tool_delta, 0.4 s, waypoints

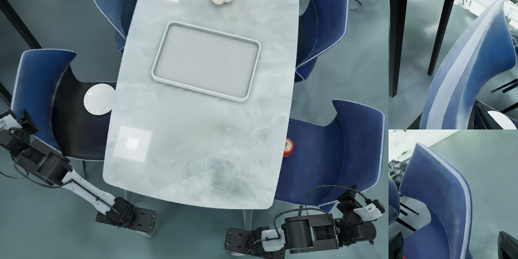R 571 1407 229, 55 32 77, 72 29 -63, 80. L -653 1465 545, -26 33 91, 87 -32 37, 34. Camera 1499, 0 95 32, 100 0 0

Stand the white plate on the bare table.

R498499500500500501501 L493508494494498504546
